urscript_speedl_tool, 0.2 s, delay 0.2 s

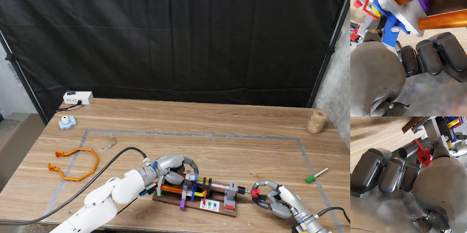R 291 756 450, -82 48 32, -23 25 -94, 24, tips -70 -146 229, -69 -179 230, -31 -138 134, -12 -143 127, 7 -146 125. L 80 731 495, 68 71 -15, 21 0 98, 28, tips -52 153 219, -53 192 221, -18 147 127, 0 152 117, 17 159 112. Camera 836, 1 66 75, 100 -1 0

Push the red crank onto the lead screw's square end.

speedl(in_tool([-0.006, 0.005, 0.015, 0.00, 0.00, 0.00]), a=5) # right
rq_move(255) # right
set_thumb([0.000, 0.000, 0.000]) # right
set_index([0.000, 0.000, 0.000]) # right
set_middle([0.000, 0.000, 0.000]) # right
set_ring([0.000, 0.000, 0.000]) # right
set_little([0.000, 0.000, 0.000]) # right
speedl(in_tool([0.000, 0.000, 0.000, 0.00, 0.00, 0.00]), a=5) # left
rq_move(214) # left
set_thumb([0.000, 0.000, 0.000]) # left
set_index([0.000, 0.000, 0.000]) # left
set_middle([0.000, 0.000, 0.000]) # left
set_ring([0.000, 0.000, 0.000]) # left
set_little([0.000, 0.000, 0.000]) # left
